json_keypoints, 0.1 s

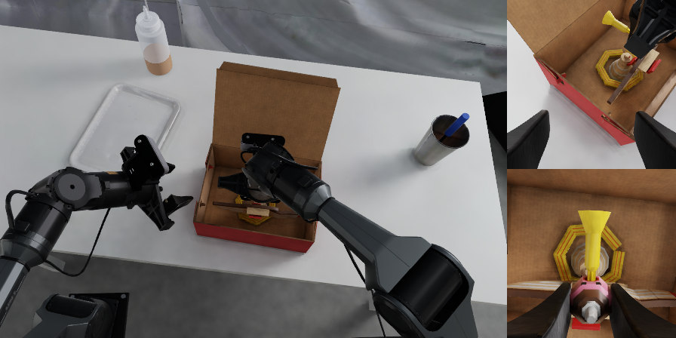R 284 8 119, 19 3 -98, 8 -100 -2, 28. L 249 163 183, 44 -54 -72, -78 -63 -1, 67. Camera -2 14 851, 42 2 -91, 14 -99 5
{"right": {"points": [260.9, 3.7, 236.7, 282.3, 31.4, 119.4, 286.3, -16.3, 118.6]}, "left": {"points": [195.9, 227.9, 269.3, 215.1, 136.0, 183.0, 282.5, 190.3, 183.5]}}

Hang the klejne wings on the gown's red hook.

{"right": {"points": [258.6, 7.5, 227.0, 279.4, 20.3, 109.0, 281.0, 0.4, 108.8]}, "left": {"points": [193.0, 227.3, 268.8, 211.8, 134.1, 183.5, 279.9, 189.1, 183.4]}}
